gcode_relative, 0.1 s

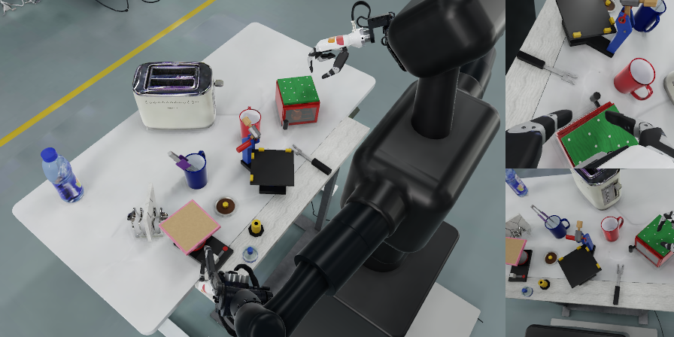R 402 -277 238, 2 67 -74, 93 26 26, 32, tips -16 106 204, -18 160 210, -23 117 143, -43 121 142, -62 127 142. L 311 349 89, 80 -59 -9, 12 30 -95, 51, tips 0 110 184, 6 187 188, 14 135 130, 34 139 128, 53 146 128. Camera -84 644 1135, 37 -46 -81, -78 -63 0

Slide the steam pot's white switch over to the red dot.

T1 G91 G1 X0.0 Y0.0 Z0.0 A0.0 B0.0 C0.0 S37.8
T2 G91 G1 X-1.5 Y0.5 Z-1.3 A1.8 B-1.1 C-3.3 S68.9
T2 M100 (thumb) -0.1 -1.7 0.0
T2 M100 (index) -0.1 1.8 0.2
